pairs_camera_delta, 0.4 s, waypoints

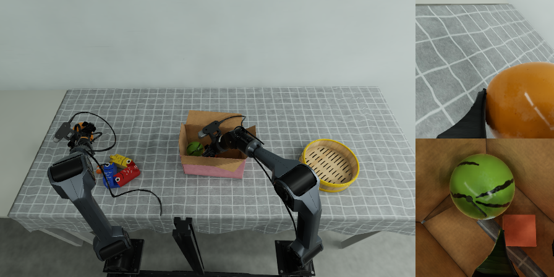R 17 41 1007, -31 17 93, 78 -51 36, 43. L -554 -28 1075, -42 -34 84, 60 -80 -2, 77. Camera 939, -2 -57 -82

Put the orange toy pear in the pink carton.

R: position x=-3 y=-68 z=-122 rotation rx=+1.1 ry=-0.5 rz=-0.5 grip=-1 | L: position x=+37 y=-23 z=-4 rotation rx=+2.8 ry=+17.1 rz=-24.8 grip=-12
